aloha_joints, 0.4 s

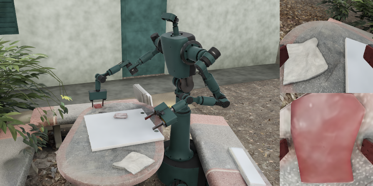R joints 160 -86 33 22 44 -71 -74, 551 -429 15, 4 -11 -99, -100 -3 -4, 83. L joints -62 -97 105 -140 22 36 -25, 391 427 217, 92 1 -39, 13 -95 27, 86. Camera 912 1682 902, -32 -88 -34, -94 34 0
[-1.081, -1.690, 1.830, -2.451, 0.392, 0.625, -0.444, 1.00, 2.788, -1.505, 0.575, 0.382, 0.764, -1.232, -1.286, 0.96]

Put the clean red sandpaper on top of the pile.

[-1.081, -1.690, 1.830, -2.451, 0.392, 0.625, -0.444, 1.00, 2.788, -1.505, 0.575, 0.382, 0.764, -1.232, -1.286, 0.71]
